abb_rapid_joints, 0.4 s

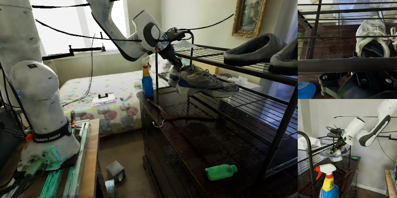R joints 34 4 -22 -134 -41 177 -130, 622 176 233, 63 9 -77, 7 -100 -6, 19. Camera 266 -548 440, 20 88 -43, 97 -25 -6
MoveAbsJ [33.9,3.7,-22.3,-134.2,-41.1,176.5,-130.3], vmax, fine, tool0;
g_MoveTo 19.2;

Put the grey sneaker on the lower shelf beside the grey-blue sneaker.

MoveAbsJ [33.3,3.0,-21.0,-135.5,-39.6,177.8,-130.3], vmax, fine, tool0;
g_MoveTo 31.7;
